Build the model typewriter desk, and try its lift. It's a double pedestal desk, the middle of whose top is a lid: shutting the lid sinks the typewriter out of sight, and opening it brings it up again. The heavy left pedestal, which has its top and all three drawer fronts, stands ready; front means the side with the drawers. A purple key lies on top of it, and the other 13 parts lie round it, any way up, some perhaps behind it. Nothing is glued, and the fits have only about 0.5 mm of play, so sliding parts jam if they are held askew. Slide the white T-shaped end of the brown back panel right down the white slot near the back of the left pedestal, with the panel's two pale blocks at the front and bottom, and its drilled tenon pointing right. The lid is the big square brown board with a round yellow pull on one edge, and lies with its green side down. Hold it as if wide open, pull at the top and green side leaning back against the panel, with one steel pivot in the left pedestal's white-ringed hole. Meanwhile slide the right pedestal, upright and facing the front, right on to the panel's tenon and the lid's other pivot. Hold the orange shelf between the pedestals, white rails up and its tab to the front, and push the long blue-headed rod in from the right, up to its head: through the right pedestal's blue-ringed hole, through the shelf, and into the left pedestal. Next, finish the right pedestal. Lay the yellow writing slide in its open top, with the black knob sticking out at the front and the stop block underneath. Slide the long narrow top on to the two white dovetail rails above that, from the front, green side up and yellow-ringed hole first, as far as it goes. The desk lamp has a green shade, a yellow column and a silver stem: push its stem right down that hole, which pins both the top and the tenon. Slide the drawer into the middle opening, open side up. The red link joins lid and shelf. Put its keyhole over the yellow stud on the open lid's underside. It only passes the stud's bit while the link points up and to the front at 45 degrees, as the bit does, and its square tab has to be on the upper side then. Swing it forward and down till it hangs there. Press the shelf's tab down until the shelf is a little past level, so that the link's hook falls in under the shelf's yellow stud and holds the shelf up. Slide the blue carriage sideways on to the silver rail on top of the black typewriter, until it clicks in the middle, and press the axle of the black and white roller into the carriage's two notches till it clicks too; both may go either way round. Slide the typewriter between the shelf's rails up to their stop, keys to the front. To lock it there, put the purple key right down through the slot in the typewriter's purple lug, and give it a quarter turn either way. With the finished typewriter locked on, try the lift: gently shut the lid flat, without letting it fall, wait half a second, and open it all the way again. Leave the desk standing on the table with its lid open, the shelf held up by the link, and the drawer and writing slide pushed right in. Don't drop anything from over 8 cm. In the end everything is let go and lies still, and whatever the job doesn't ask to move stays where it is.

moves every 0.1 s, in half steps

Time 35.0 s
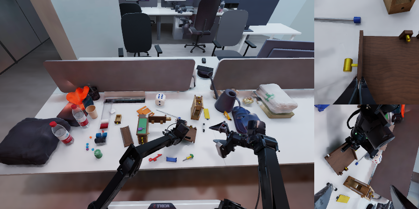C547 R575654343437555555458417536081 L542705382522568570593507464006

L483420506517542508495
L480422505519542507495
L480424505521542507495
L478424505525540507495
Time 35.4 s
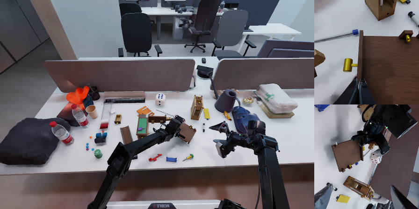C547 R575654343437555555458417536081 L538696381535565567582514444006

L476424505527540506495
L476424505529540508495
L476424505531538508495
L475428506533536508495
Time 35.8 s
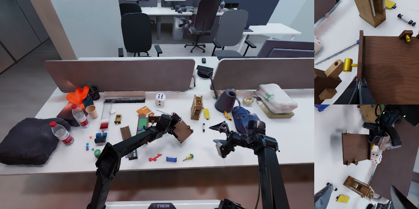C547 R575654343437555555458417536081 L532687381547559566565528429006

L475430506535536507495
L473432508535534507495
L473430508537534507495
L471432506540532509495
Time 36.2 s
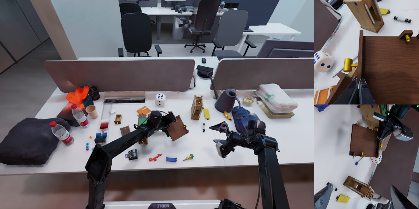C547 R575654343437555555458417536081 L524677382557550564545547424006

L471434506542530508495
L471436508542528508495
L471436510544528508495
L469440510544526510495
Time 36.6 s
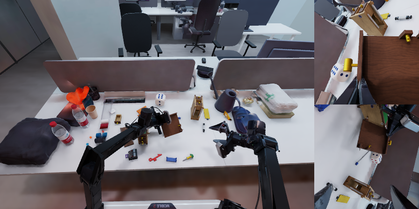C547 R575654343437555555458417536081 L518671383564542564530563428006

L469442510544524510495
L470446514546524512495
L468450517546522512495
L470458520544520512495
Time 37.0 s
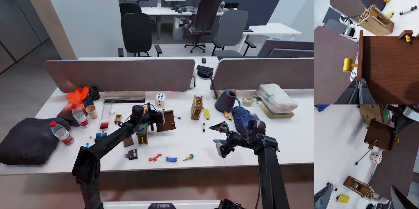C547 R575654343437555555458417536081 L510665386570532564513582444006

L476464519540516509495
L484470516535514507495
L492480515529512506495
L494490515523510505495
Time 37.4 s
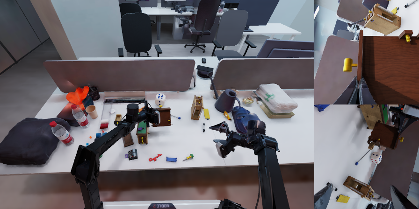C547 R575654343437555555458417536081 L506663390573526563505591458006

L496490515521510503495
L496486515521508503495
L499482510518506502495
L499484510518506502495
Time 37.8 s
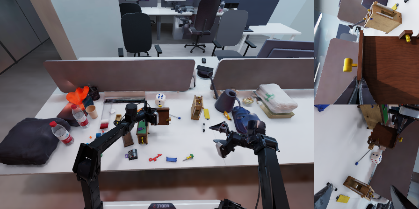C547 R575654343437555555458417536081 L505664392574523563501594465006

L500486512518508502495
L499488510514506502495
L503484506510504499495
L506480501508504497495
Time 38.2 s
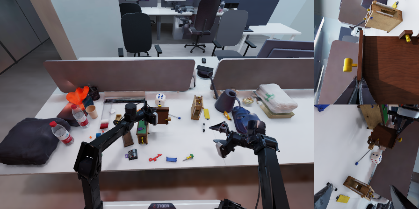C547 R575654343437555555458417536081 L504664393575522562498595469006

L504482501508502497495
L504484501506502497495
L504484501506502497495
L502488502
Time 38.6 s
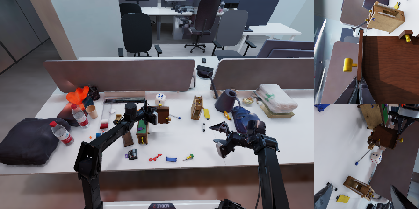C547 R575654343437555555458417536081 L504663393576520562499596471006

L502492500
hold
hold
hold
L497500505
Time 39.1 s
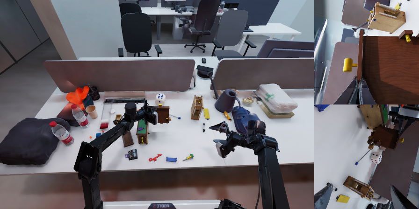C547 R575654343437555555458417536081 L505662393576519562499596472006

L493500509
L493502509500502500495
L495502505
hold
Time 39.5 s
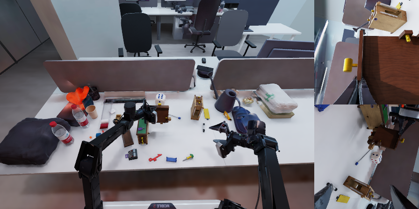C547 R575654343437555555458417536081 L504662394577518561499596472006

hold
hold
hold
hold
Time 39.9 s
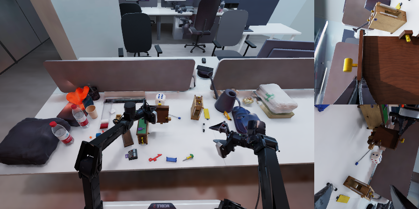C547 R575654343437555555458417536081 L504662394577518561499596472006

hold
hold
L494500501
L490500499
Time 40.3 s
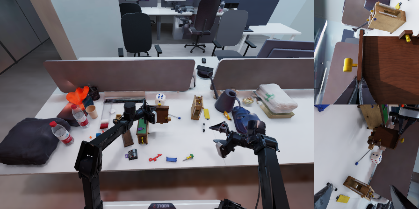C547 R575654343437555555458417536081 L504662394577519561499596472006

L486500500
L486500500
L488500498
L484500498
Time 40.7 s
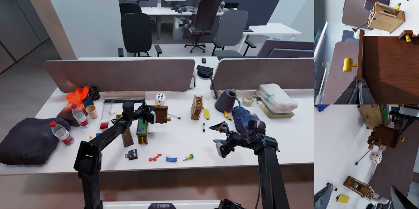C547 R575654343437555555458417536081 L502662394578519560499596472006

L488500500
L492500499
L494500499
L494500501
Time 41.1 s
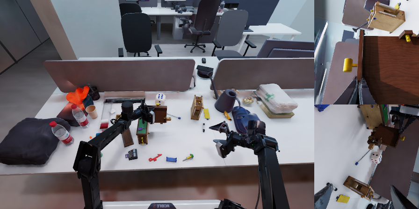C547 R575654343437555555458417536081 L501662394578518560499596472006

L494500501
L494500501
hold
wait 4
R500504512501498492500
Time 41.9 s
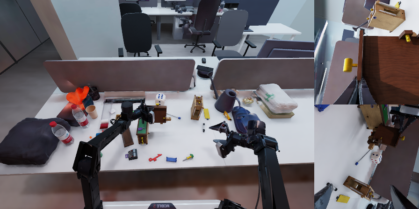C547 R575654343437555555458417536081 L500662394577519560499596472006

R501508524502496486500
R504514546507494475500
R506518562512492468500
R508522574515492462500
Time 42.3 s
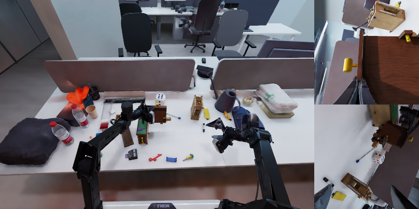C547 R575657351442562553445422531081 L500662394577519561499596472006

R509522580515492460500
R507512553512496472500
R507514553512498472500
R507516564514496468500
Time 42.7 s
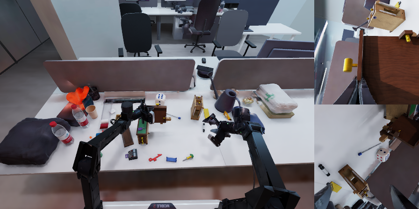C547 R575661362452568555431432524081 L500662394577519561499596472006

R508514555512498472500
R510514555512500472500
R509514565516498468500
R508512557512498472500
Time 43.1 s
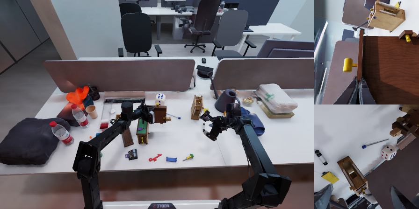C547 R575665372462572557420443518081 L500662394577519561499596472006

R510514557514500472500
R509514567516502468500
R508512559514502472500
R510512559514502472505
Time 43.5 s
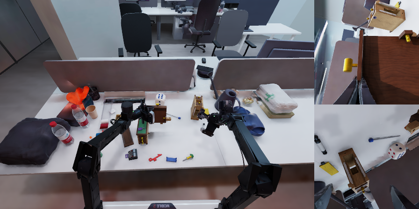C547 R575669382473574561412455515082 L500662394577519561499596472006

R512514569518502469505
R508512559515502474500
R510514559514504472500
R512514569518506467500
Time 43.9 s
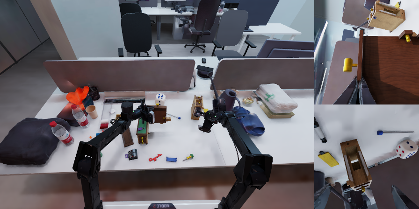C547 R576674390483574565407466513085 L500662394577519561499596472006

R510512559516506472500
R512516559514506472500
R512512561516506472500
R510516559517506474500
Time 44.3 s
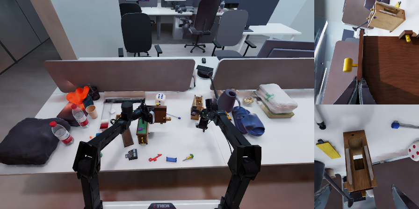C547 R576681402497571571402483513085 L500662394577519561499596472006

R508512545513506476500
R510504541513508480500
R509500533512506482500
R510500527510506486500
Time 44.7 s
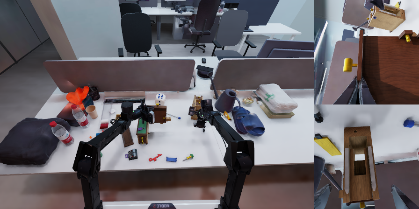C547 R576685407504568573401491514085 L500662394577519561499596472006

R509498523511506488500
R507494519509504491500
R504494518509504491500
R506498515507504491500
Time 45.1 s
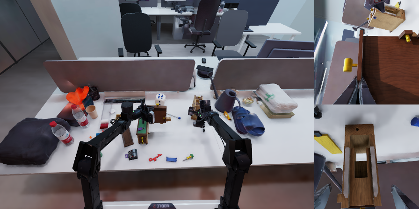C547 R577687410508566575401495515085 L500662394577519561499596472006

R506498517507504489500
R506498515507504489500
R506492511507504491500
R505488509507504495500
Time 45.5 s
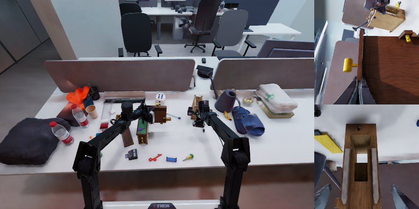C547 R577688412511565576401499516085 L500662394577519561499596472006

R505488507506504497500
R505490505506504497500
R505492503503504495500
R505490503503502495500
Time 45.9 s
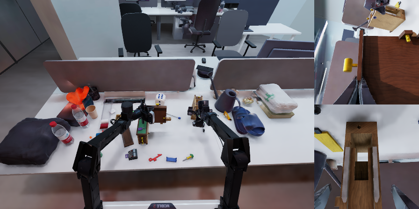C547 R577688412512564576401499516085 L500662394577519561499596472006

R505492503
R503492504
R503494504
R502496502
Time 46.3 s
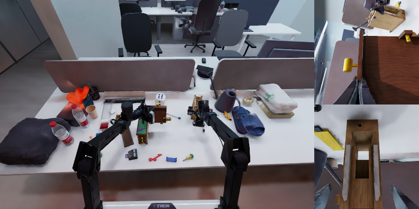C547 R578687412513563577401500517085 L500662394577519561499596472006

hold
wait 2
R501514510
R505530520
R506542525
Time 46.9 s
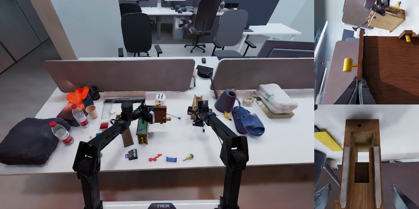C547 R578690414513563577401500517085 L500662394577519561499596472006

R505542524
R501530522
R500522518
R500518514
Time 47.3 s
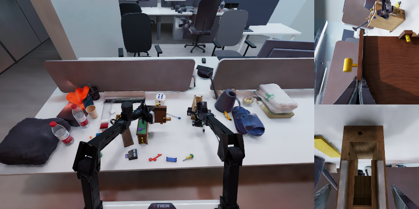C547 R579696418514563577402501517085 L500662394577519561499596472006

R500518512
R499514510
R499514510
R499514510
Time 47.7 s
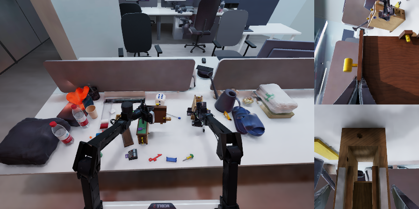C547 R580699420514563577402501518085 L500662394577519561499596472006

R499514508
R499512506
R499506504
R498504502
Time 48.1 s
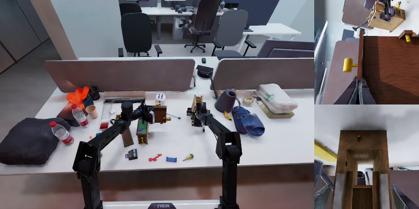C547 R580700421514563577402501518085 L500662394577519561499596472006

hold
hold
R498504500
R498504500
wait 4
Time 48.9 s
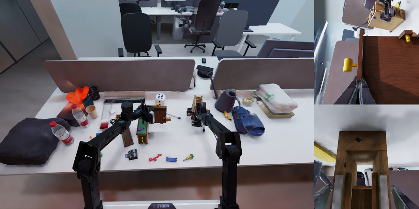C547 R579701421514563577401501517085 L500662394577519561499596472006

R500500500502502500460
R500500500502502500460
R500500498500500500460
R500502498498500500460
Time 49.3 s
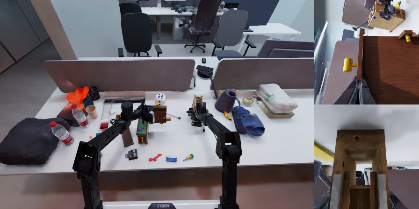C547 R579700421513562577401500517062 L500662394577519561499596472006

R500502498498500500460
R500502498500500500460
R499492496
R501480496
R501466492
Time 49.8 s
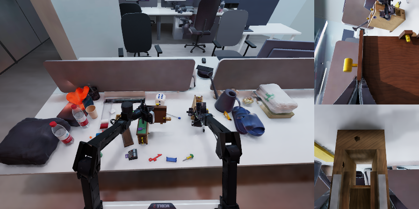C547 R579700421513562577401500517062 L500662394577519561499596472006

R502450488
R501444490
R502438498506502499490
R501442508510502501490
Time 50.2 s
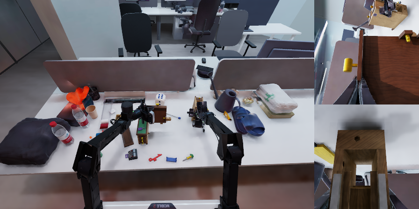C547 R579699417513568572401502516062 L500662394577519561499596472006

R500446514514502500490
R500448518516500500490
R500446518516500500490
R500446518516502500490
R500446518516502500490
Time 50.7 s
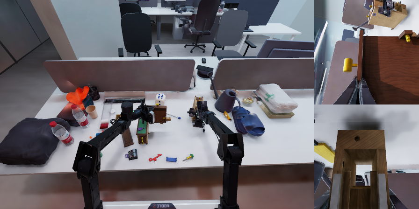C547 R579697417513567573401501516062 L500662394577519561499596472006

R500454516516502500490
R500472512510500501490
R501490506
hold
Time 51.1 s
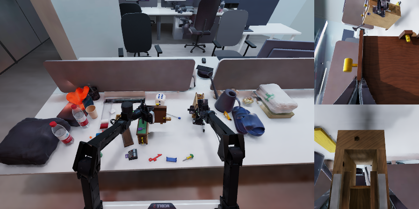C547 R579692419513563576401500517062 L500662394577519561499596472006

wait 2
R500498498501506506490
R499492496502512512490
R496488488501520522490
R494482483502524528490
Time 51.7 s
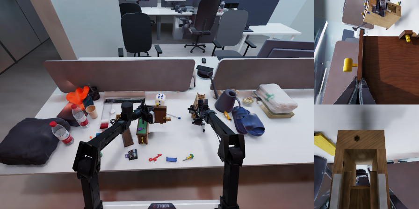C547 R579691418514564575403492524062 L500662394577519561499596472006

R489480479504528532490
R487484480505530534490
R487494476503530536490
R486500472501530536490
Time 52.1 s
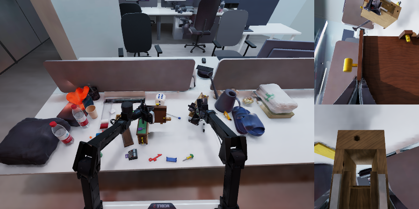C547 R577687415514565575413472540062 L500662394577519561499596472006

R484498472501530536490
R484496474501530536490
R482496474501532536490
R484498472501532534490
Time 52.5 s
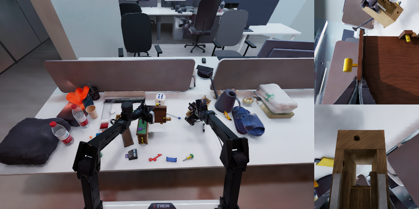C547 R574685411513566574429454554062 L500662394577519561499596472006

R484502470501532534490
R484502470501530534490
R484502472501532534490
R484502474501532534490
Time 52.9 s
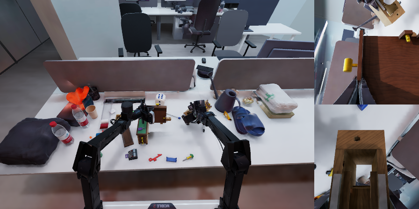C547 R571684406512568572451441564062 L500662394577519561499596472006

R482504472501532534490
R482504472501532534490
R482504472499532535490
R482506472499532535490
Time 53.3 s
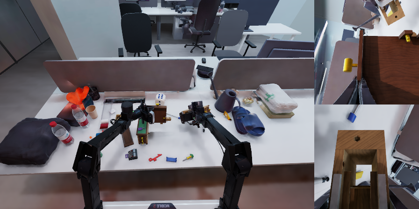C547 R567683402511570571478432570062 L500662394577519561499596472006

R484506470499532535490
R484508470498532533490
R482508472498532533490
R482508472498532533490
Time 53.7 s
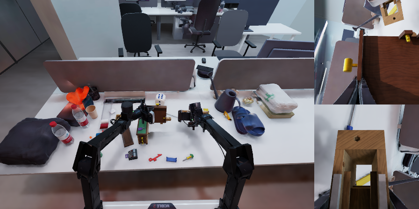C547 R563683398509571570505430571062 L500662394577519561499596472006

R482508470498532533490
R482510470498532533490
R482510472498534533490
R482512472498534533490
